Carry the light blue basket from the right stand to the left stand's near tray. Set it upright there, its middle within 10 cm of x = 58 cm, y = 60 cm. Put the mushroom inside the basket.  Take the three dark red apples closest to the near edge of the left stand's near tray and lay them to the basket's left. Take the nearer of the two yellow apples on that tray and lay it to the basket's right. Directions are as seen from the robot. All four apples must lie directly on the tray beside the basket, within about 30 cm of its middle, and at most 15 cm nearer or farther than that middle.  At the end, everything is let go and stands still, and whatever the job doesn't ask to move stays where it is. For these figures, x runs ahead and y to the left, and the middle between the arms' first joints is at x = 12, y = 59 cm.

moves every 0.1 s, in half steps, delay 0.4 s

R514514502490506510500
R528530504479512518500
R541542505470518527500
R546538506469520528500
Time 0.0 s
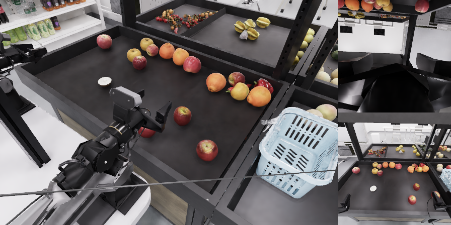C545 R491600366555502584416498555086 L368607452551513585414507551086

R549526506470520527500
R552524507470520527500
R554524505471520529500
R556528506471520529500
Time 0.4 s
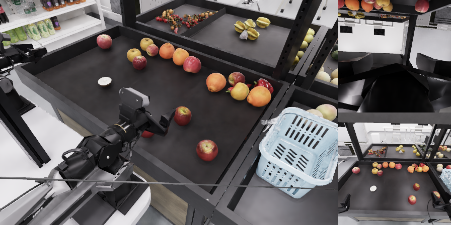C545 R495608366559520579420498560086 L368607452551513585414507551086

R559530506471518529500
R561534505471518529500
R562536504471518529500
R565538504470516530500
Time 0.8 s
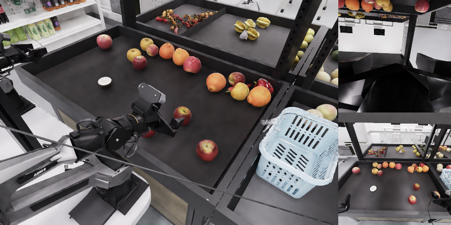C545 R502616366561545566428497569086 L368607452551513585414507551086

R567542503471514531500
R568546502471514531500
R548528502481510521500
R547526500483508520500
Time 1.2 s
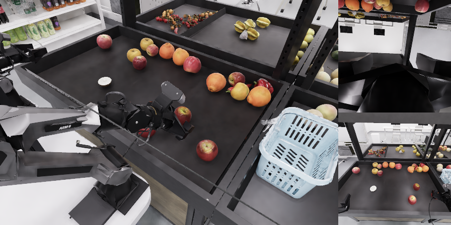C545 R511624366556566549436497577086 L368607452551513585414507551086

R550530498483508520500
R548530497483506520500
R542526499486506518500
R533520498488504514500
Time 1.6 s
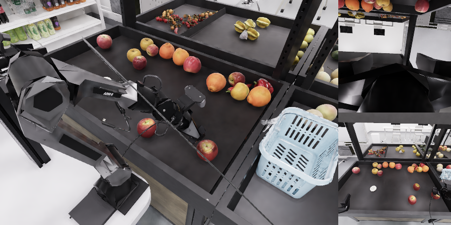C545 R519633367546582534442498582086 L368607452551513585414507551086

R529516499491504512500
R523508498492504509500
R519502496493502508500
R516498495495502506500
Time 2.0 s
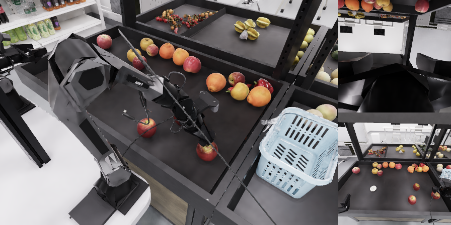C545 R527641367537590524446500584086 L368607452551513585414507551086

R514496495495502506500
R512494496495500506500
R512492496496500505500
R512492496496502505500
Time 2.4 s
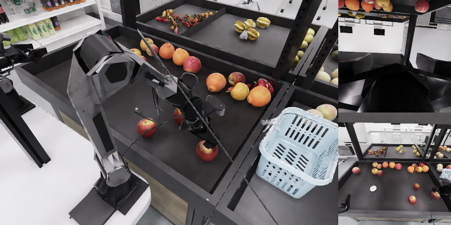C545 R530645367533592520447500585086 L368607452551513585414507551086

R508486497
R503482498
R502478496
R502478496
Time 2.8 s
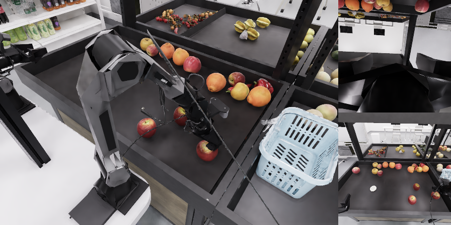C545 R532648367530594518448501585086 L368607452551513585414507551086

R499478496
R499478496
R500480497
R502482499
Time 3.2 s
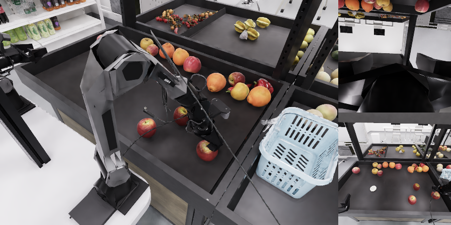C545 R533649367529594517448500586086 L368607452551513585414507551086

R502488499
R502494499
hold
hold
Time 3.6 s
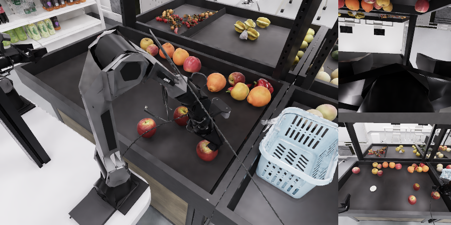C545 R532648366528595516449500586086 L368607452551513585414507551086

hold
R503526500497498502500
R503550500495498506500
R507570502494500509500
R508574501493500508500
R511564502495500506500
R508552501
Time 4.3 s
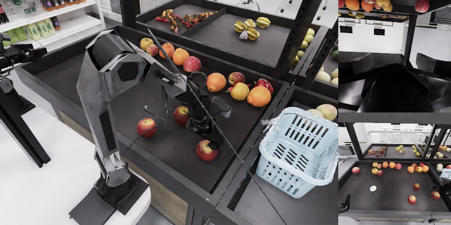C545 R533648366528595516449500586086 L368607452551513585414507551086

R506536501
R506530501
R507526502
R505526504
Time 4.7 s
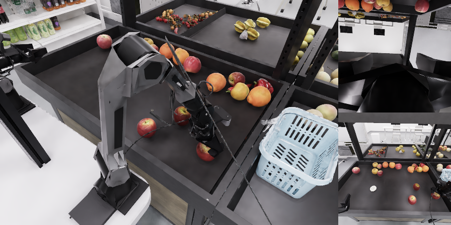C545 R534658366523596513449501586086 L368607452551513585414507551086

R505524504
R504524502
R504524502
R504522502
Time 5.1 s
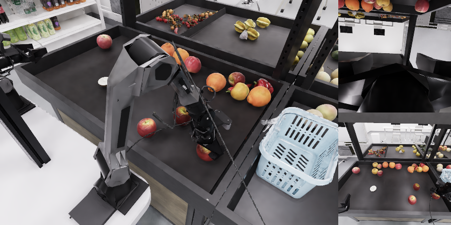C545 R535662367523597512449501586086 L368607452551513585414507551086

R503516500
R501510502
R500508500500500500495
R500506500500500500495
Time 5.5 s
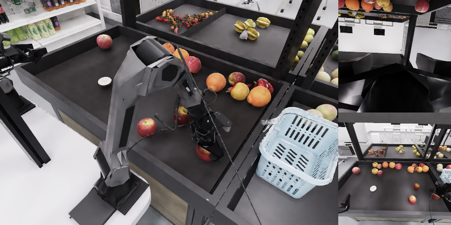C545 R535665367523597512449501586086 L368607452551513585414507551086

R500506500498498501490
R500506500498498501490
R499504498500500500490
R496504498500500500490
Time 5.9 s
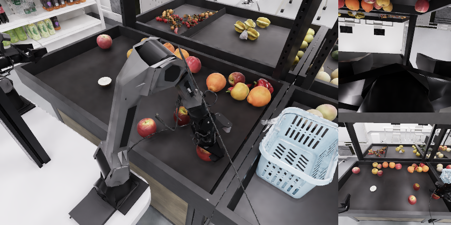C545 R536666367523597512449501586084 L368607452551513585414507551086

R496504498500498500490
R496504498500500500490
R496504498498500501490
R496504498500500503495
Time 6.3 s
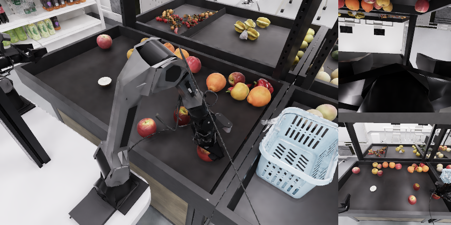C545 R536667367523597512449501586073 L368607452551513585414507551086

R496504498500500503495
R496502498498500501495
R496502498498502501505
R496502498
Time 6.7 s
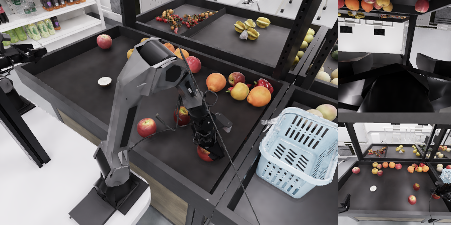C545 R536667367523596513449501586071 L368607452551513585414507551086

R496502498
R496502498
R496502498
R495478504500496503500
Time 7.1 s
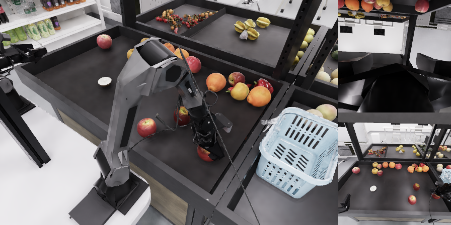C545 R536667367524596513449501586071 L368607452551513585414507551086

R495452511
R480426544496484508500
R482402583494476509500
R478406598495472506500
R472420590496474505500
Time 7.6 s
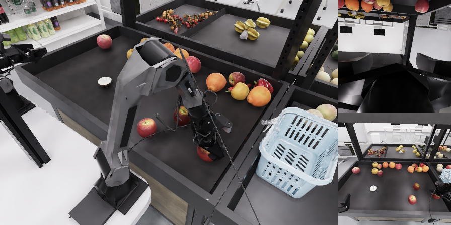C545 R535666367522597512448501586071 L368607452551513585414507551086

R468430578498478504500
R478444558500484503500
R478446561501484502500
R473444567502482499500
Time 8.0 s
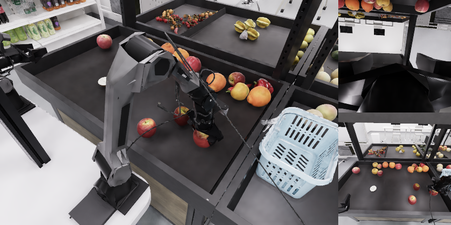C545 R531656377514599509438502578072 L368607452551513585414507551086

R467442576502478499500
R473452562502482499500
R471458561504482499500
R466462565504480499500
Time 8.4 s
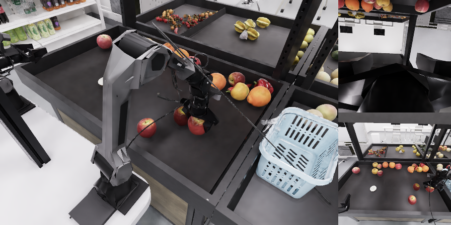C545 R527650387511599508429502571072 L368607452551513585414507551086

R458462575504478499500
R465464563503480498500
R459468562504480499500
R453472564503480500500
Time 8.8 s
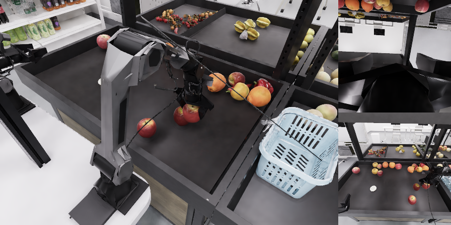C545 R522645397510599509422502562072 L368607452551513585414507551086

R446472572503478500500
R455472558504482499500
R451474556504482499500
R445476557503480500500
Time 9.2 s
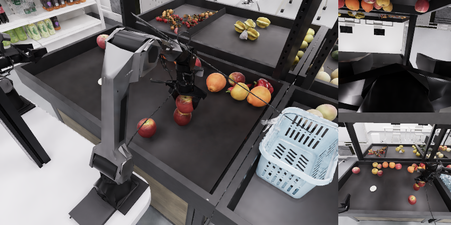C545 R515643407509599510415502553072 L368607452551513585414507551086

R436476565503478500500
R446476552504482499500
R445476550504482499500
R441478551504480499500
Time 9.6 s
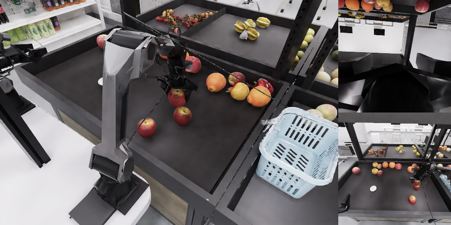C545 R508642416508599510410502543072 L368607452551513585414507551086

R431478558504478499500
R443476547504482499500
R440476544506482501500
R436476545506482501500
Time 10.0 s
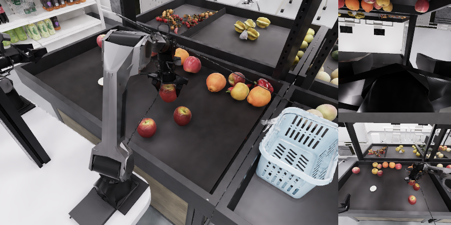C545 R498643424506599510406503533072 L368607452551513585414507551086

R428476550506480501500
R439474542506482501500
R435472540507482500500
R431472541507482500500
